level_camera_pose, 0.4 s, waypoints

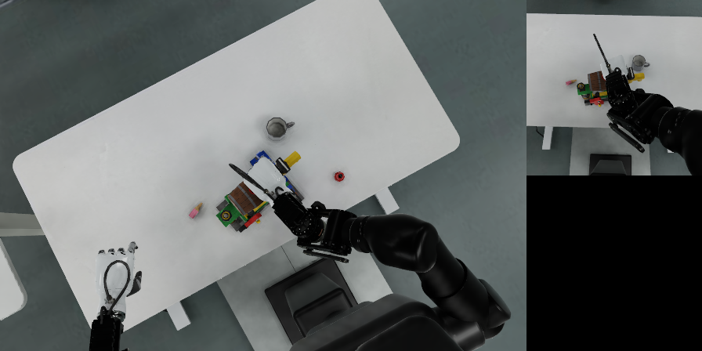R -8 1222 103, -30 92 -26, -64 0 77, 70, tips -69 117 185, -61 196 192, -65 125 143, -84 131 131, -103 137 120. L -291 1139 -76, 32 93 21, -14 -18 97, 52, tips 38 104 195, 40 187 209, 45 124 155, 66 127 146, 87 134 139. Camera 1395, 0 99 11, 100 0 0
R498806276470592474436500577070t500500500i500500500m500500500r500500500l500500500 L427785231532593521486482597052t500500500i500500500m500500500r500500500l500500500

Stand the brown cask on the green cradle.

R498807276470592474436501576025i500499500 L427785231531593521486482597057t500501500i500499500
